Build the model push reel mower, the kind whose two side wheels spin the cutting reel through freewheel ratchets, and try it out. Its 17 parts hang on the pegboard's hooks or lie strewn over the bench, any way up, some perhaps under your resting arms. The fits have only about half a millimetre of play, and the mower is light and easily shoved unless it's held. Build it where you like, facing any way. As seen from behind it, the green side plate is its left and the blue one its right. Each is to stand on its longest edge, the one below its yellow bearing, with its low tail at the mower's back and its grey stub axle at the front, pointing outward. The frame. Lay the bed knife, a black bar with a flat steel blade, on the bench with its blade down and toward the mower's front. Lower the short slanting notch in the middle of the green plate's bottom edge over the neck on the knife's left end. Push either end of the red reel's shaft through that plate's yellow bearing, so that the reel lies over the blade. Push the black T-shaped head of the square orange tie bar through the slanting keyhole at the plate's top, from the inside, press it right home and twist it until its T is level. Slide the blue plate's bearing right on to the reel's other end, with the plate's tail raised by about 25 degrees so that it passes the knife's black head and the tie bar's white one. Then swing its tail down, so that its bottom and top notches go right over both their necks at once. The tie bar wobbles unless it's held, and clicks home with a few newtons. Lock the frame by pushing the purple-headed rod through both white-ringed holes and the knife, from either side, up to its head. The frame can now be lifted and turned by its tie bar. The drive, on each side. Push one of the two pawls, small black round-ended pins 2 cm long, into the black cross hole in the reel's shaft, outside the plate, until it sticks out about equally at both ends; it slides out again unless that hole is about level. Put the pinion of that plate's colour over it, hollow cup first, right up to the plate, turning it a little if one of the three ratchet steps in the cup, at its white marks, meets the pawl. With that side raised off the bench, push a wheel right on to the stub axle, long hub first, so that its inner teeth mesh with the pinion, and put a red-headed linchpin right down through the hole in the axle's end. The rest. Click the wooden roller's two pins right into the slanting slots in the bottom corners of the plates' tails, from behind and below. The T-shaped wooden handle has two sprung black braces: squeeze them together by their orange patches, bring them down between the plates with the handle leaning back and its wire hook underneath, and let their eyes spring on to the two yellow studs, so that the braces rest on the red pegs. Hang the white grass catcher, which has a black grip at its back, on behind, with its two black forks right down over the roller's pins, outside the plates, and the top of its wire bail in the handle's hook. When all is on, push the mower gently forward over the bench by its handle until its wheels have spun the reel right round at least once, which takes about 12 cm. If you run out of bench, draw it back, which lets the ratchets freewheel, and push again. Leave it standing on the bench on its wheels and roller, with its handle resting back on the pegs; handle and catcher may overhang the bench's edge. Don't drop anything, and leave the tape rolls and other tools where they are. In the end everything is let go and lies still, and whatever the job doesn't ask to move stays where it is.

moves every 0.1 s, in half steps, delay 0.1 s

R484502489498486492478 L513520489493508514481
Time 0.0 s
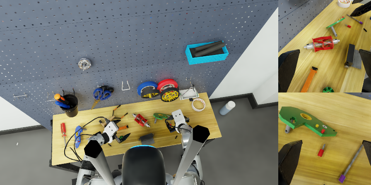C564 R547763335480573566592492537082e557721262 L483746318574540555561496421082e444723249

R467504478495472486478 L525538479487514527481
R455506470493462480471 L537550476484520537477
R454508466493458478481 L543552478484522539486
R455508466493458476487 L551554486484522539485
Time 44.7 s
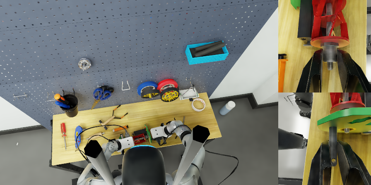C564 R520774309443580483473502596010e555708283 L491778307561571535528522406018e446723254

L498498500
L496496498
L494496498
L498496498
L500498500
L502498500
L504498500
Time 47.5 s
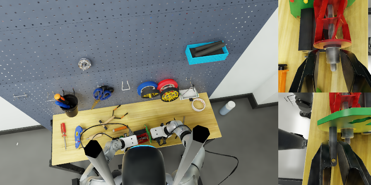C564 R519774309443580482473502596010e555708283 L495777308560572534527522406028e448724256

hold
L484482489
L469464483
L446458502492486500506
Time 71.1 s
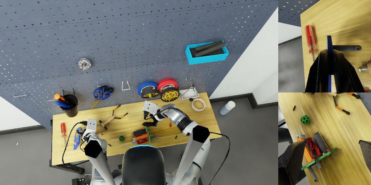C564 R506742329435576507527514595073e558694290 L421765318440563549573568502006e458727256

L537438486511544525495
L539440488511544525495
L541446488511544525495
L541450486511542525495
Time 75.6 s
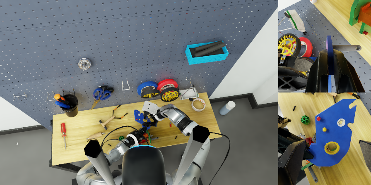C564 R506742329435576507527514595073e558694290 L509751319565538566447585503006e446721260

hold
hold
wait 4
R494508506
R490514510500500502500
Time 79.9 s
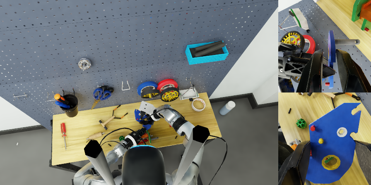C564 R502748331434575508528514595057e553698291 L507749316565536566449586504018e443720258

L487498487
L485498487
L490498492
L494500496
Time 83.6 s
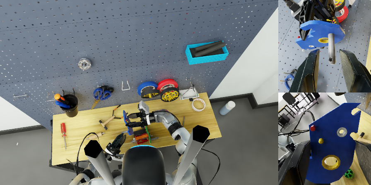C564 R483732321402518491502555583057e548707288 L482741308560479577533594500027e437718245

L502504496
L502504496
hold
hold
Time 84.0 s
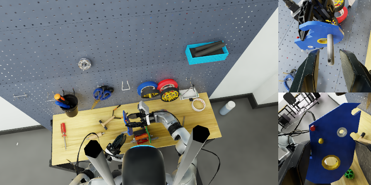C564 R483732321402517491502555584057e548707288 L483741307560479577534594500027e437718246

hold
L504500510
L509500518
L511498523498502500500
L507500514
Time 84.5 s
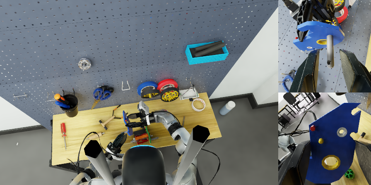C564 R483732321402517491502555583057e548707288 L484741309560479577534594499027e438718246

L505498512
L507498512
L509496514
L509496514
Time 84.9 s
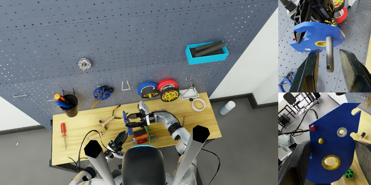C564 R483732321402517491502555583057e548707288 L485741311560479577535594498027e438719248

L507496512
L506496510
L502498508500500502473
L502496506502500500473
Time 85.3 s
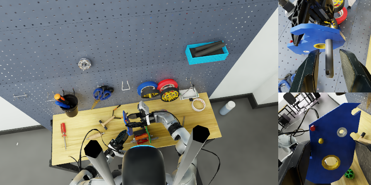C564 R483732321402517491502555583057e548707288 L486741312560480577534594497015e439719249

L502496506502500500486
L502496504502500500492
L502496504502500500491
L502496504502500500491
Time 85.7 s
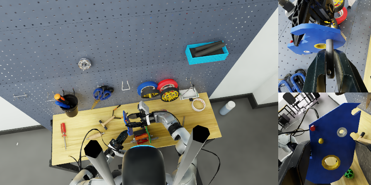C564 R483732322402518491502555584057e548707288 L486741313560480577534594498010e439719249

L502496504
L500496502
L500498502
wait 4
R500500498500498500514
R500500498500498500513
R500502500500500500509
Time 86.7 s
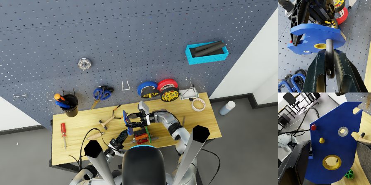C564 R483732321402517490501555583063e548707288 L486740313560479577535594498010e439719249

R504502506 L498502498
R504502506 L498502498
R504502504 L498502498
R514498505 L498502498
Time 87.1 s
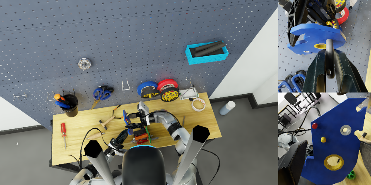C564 R483732321402517490501555583068e548707288 L486740313560479577535594499010e439719250

R524496505
R528494503
R516496501
R512496499
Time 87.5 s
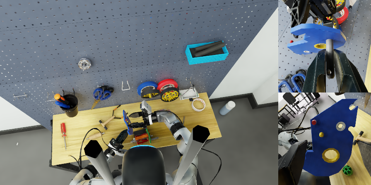C564 R486732322402518491502555584068e549706288 L486740313560479577534594498010e439719249

R512496499
R518496501
R518496501
R518496501
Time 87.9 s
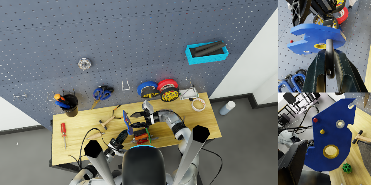C564 R489731322402517491502555584068e551706287 L486740313560479577534594498010e439719249

R512498501
R506498500
hold
hold
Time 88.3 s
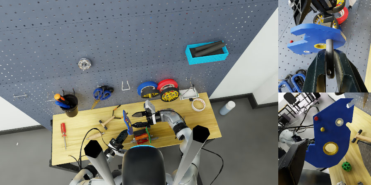C564 R490731322402517491502555584068e552706287 L486740313560479577534594498010e439719249

hold
R508512496506494494488 L491524484490500506491
R514524491515490487488 L481548467480500509491
R519536489519486481493 L476562457473500511491
R519538487523484479491 L478566457467500511491
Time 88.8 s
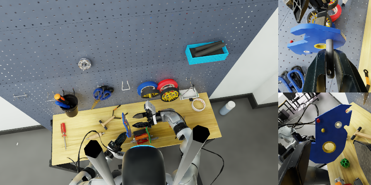C564 R492733321403521488501551586057e552706287 L484745309561487578531595492010e438718247

R521544485525482477492 L478572455463500512491
R517534489521486481495 L483556467469500511491
R519538489523484479491 L489560471467500511491
R523544485525480477492 L489570471463500514491
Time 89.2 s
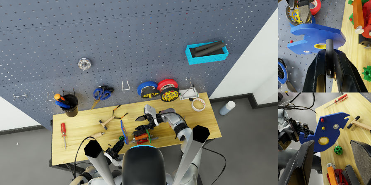C564 R495739319408534483498540592047e552706287 L481755303561506579524594474010e437717244

R525550483529478475491 L495586474459500516491
R527550485527480475494 L499592480459500516491
R521540489521486481500 L501576488467500513491
R521540487523484479500 L514556495478500507491
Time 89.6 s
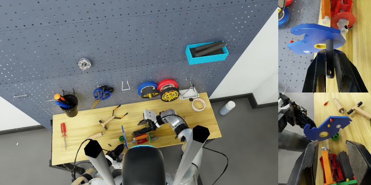C564 R498746316415549479491527596037e553706286 L480768300560528575516588454010e438718244

R523546485525482475500 L528544499486500503491
R525550483527480475500 L524530501492500502491
R523544485525482477500 L506518498
R521536487521484481500 L500510494
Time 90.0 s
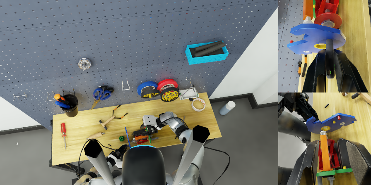C564 R502754313424562479484514598036e555706286 L484774300560534573515584448010e441721246

R512524493513490487500 L502506496
R508520492510492490500 L502506496
R510520494510492490500 L502506496
R510520492510492490500 L500504496
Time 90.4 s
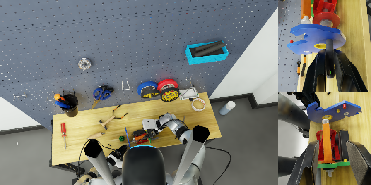C564 R504758312431569479479508597036e556706285 L484775300560535572514584448010e441721246

R512520495510492490500
R510518494508492492500
R510518494508492490500
R508516496506496492500
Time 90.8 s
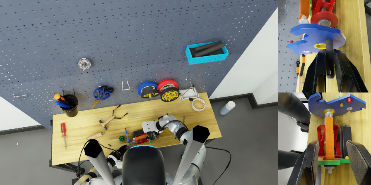C564 R506760311435573480474504597036e556706285 L483775299560536572514584447010e441721246

R506512496504498496500
R506508498
R504506498
R504504500
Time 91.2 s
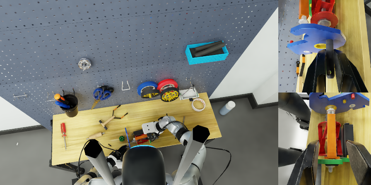C564 R506762310437575481473502596036e556706284 L484775299560536572514584447010e441721246

R504504500
R504502500
hold
hold
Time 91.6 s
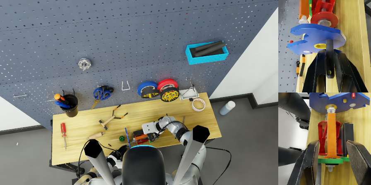C564 R506762310437575481473502596036e556706284 L484775299560535572514584447010e441721246

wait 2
R492510498500500492500
R484518497501502486500
R482522495499502482500
R484512497501500488500
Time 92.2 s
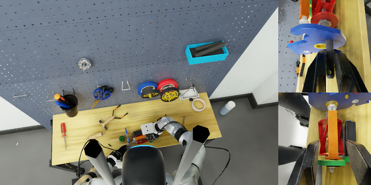C564 R505764310441578481474503596036e555706285 L484775299560535572514584447010e441721246

R488510499500500494500
R488510499
R484512499500500498500
R488512499
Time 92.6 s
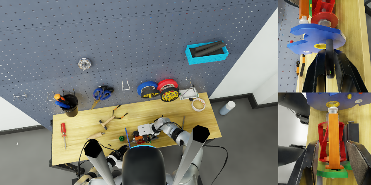C564 R503766309444580481475505597036e553707285 L484775299560535572514584447010e441721246

R490510498
R492508500
R492506500
R494504498500498498464
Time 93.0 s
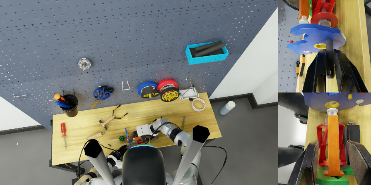C564 R502768309444581482475505597036e551708286 L484775299560535572514584447010e441721246

R496500498500498500464
R496500498500498500479
R496498500500498500488
R496498500500498500489
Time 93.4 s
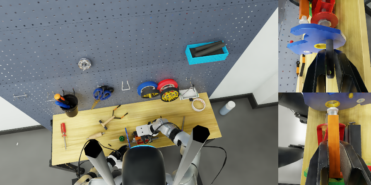C564 R502769309445581481475505597013e551708286 L484775299560535572514584447010e441721246

R496498500500498500489
R496498500
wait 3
R498498500500500504490 L504502500
R500496502500500506490 L508502500
R500496502500500510490 L512504501
R500496500498502510490 L512504501500498500491
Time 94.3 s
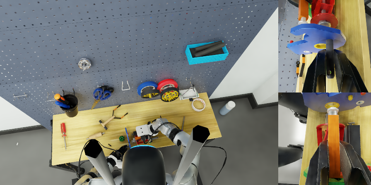C564 R502768309444581481473504596013e551708286 L484775299559535572514584447010e442721246

R502496500497502512490 L514504499
R500496500497502512490 L512504499
R502498502500502508490 L512502499
L508502498
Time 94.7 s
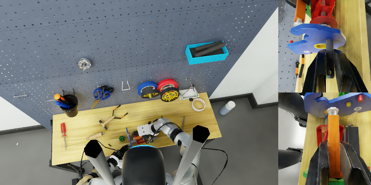C564 R502768310440577481473503596013e551709285 L486776300558535573516584448010e443722246

L506500498
L506500498
L506500498
L504500498
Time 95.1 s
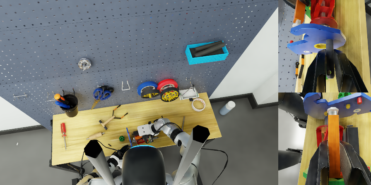C564 R502768310439577481473503596013e551709285 L486776300558535573516584448010e443722246

L504500498
hold
hold
hold
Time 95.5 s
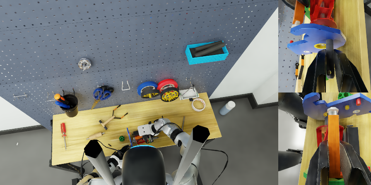C564 R502768310439577481474503596013e551709285 L486776300559535573515584447010e443722246

hold
L504500500
L506500498
L508500500
L508500502
L510500502
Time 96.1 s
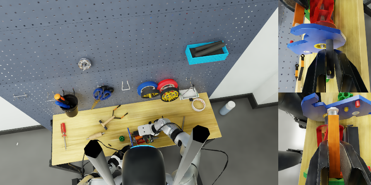C564 R502768310439577481474503596013e551709285 L488776299559535573515584447010e443722246

L512500505
L508498504
L504498504
L502498504
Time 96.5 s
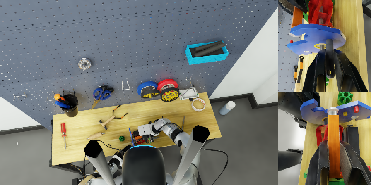C564 R502768310439577481474503596013e551709285 L489776300559536573515583447010e444723246

hold
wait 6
L504500502
L508500502
L510500504
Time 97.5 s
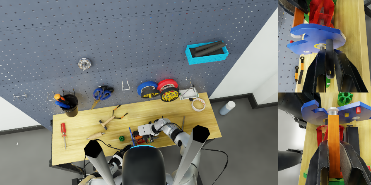C564 R502768310439577481474503596013e551709285 L490776300559535573515584447010e444723246

L512498505
L512498505
L514496505498498500491
L510496504
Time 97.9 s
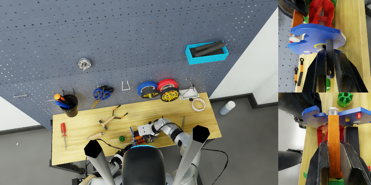C564 R502768310439577481474503596013e551709285 L491776301558536573515584447010e445724246

L506496502
hold
hold
hold
